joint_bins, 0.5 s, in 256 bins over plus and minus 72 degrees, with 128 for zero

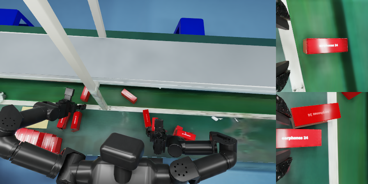R joints -68 -69 117 -153 -100 -9 -80, 261 -167 69, 49 0 -87, -2 -100 -1, 52. L joints 26 127 -12 -121 119 6 11, 406 376 82, 42 -9 -90, -21 -98 0, 64. Camera 71 -46 1277, 35 1 -94, 5 -100 1

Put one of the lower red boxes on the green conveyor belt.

133 131 131 134 136 125 130 81 128 128 128 128 128 128 128 199
